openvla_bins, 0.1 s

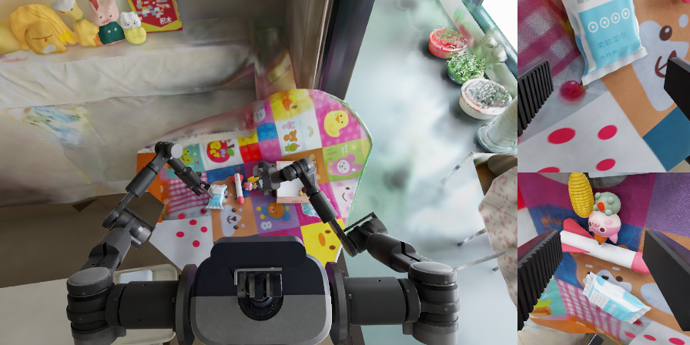R -3 49 1461, -34 13 93, 21 98 -6, 56. L -242 106 1474, 40 59 70, 83 9 -55, 72. Camera 1417, -2 -49 -87

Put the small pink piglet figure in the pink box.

126 128 131 128 128 128 196 128 128 128 128 128 128 254
